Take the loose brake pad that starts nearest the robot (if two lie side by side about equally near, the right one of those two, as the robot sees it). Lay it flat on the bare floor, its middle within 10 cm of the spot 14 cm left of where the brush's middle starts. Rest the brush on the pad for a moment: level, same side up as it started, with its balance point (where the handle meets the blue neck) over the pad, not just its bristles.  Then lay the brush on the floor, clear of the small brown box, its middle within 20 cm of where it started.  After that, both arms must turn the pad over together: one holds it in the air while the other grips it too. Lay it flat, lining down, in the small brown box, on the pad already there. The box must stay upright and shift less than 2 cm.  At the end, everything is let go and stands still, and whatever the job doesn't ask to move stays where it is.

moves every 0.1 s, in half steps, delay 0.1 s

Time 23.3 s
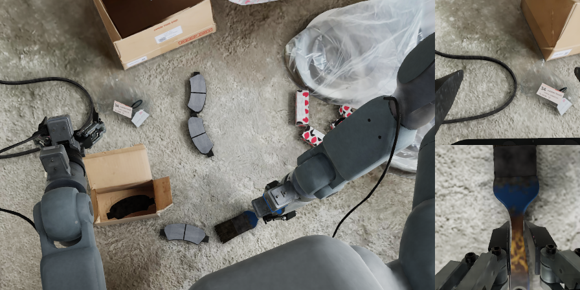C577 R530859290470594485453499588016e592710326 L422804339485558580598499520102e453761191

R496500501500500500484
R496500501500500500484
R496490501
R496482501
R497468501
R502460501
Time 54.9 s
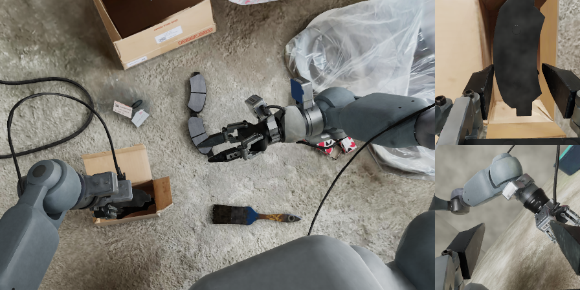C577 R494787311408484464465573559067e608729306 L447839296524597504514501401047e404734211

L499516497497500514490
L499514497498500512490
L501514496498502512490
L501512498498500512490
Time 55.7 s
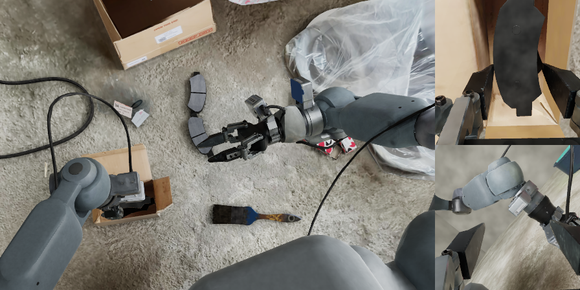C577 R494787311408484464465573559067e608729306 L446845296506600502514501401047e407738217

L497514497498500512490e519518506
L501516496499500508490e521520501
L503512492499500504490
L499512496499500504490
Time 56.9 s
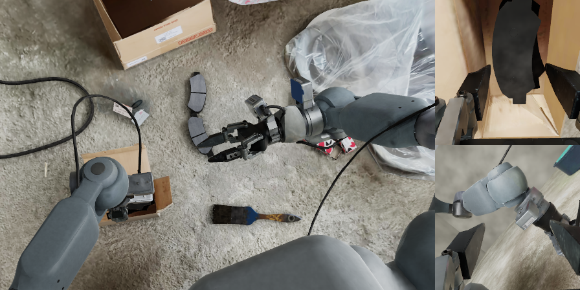C577 R494787311408484464465573559067e608729306 L446849296496600500514501401052e412742218

hold
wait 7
L500492500
L500486500
L501470503501500498500
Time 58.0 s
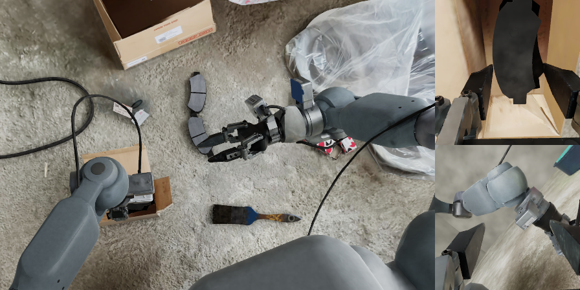C577 R494787311408484464465573559067e608729306 L446849295496600500514500401049e412742218

L503458505
L508436507502500494500
L515420505503500491500e478480484
L514406509504500489511e474474483
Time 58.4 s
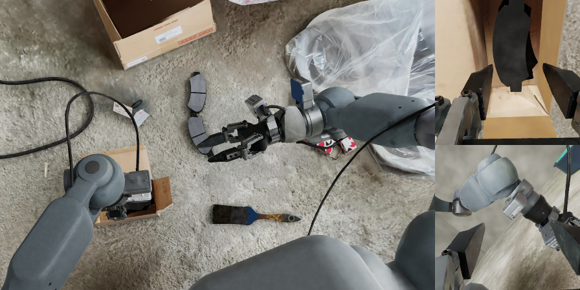C577 R494787311408484464465573559067e608729306 L447840295499600500514500401049e409739217

L519400506502500488511
L516406508503502491515
L514414509505502491509
L511440504503500492509
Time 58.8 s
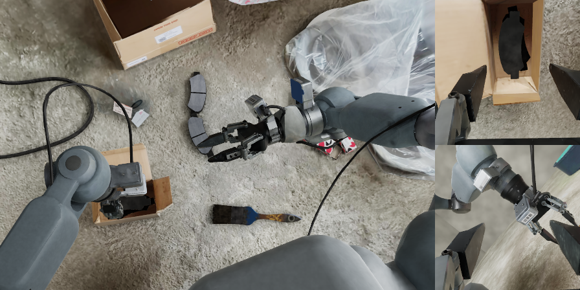C577 R494787311408484464465573559067e608729306 L449822296506600501514500401063e404734215

L507458504501500496505e478474507
L506478502e484480509
L499490502
hold
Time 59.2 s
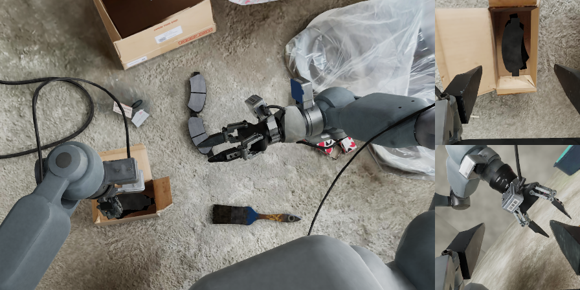C577 R494787311408484464465573559067e608729306 L450814297509600502514501401070e401730215

hold
hold
hold
hold
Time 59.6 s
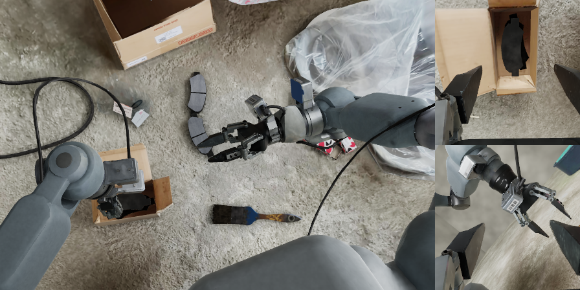C577 R494787311408484464465573559067e608729306 L450814297509600502514501401070e400730215

hold
hold
hold
hold
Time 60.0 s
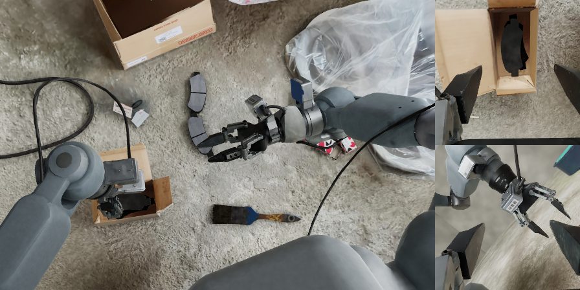C577 R494787311408484464465573559067e608729306 L450814296509600502514501401070e400730215

hold
hold
hold
hold
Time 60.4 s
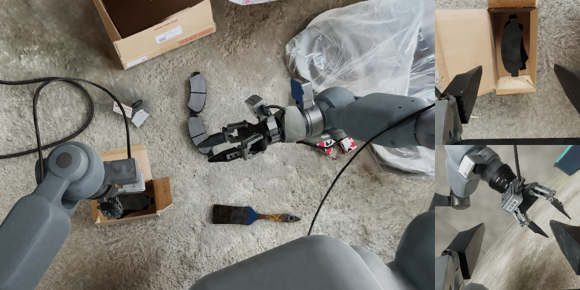C577 R494787311408484464465573559067e608729306 L450814296509600502514501401070e400730215

done
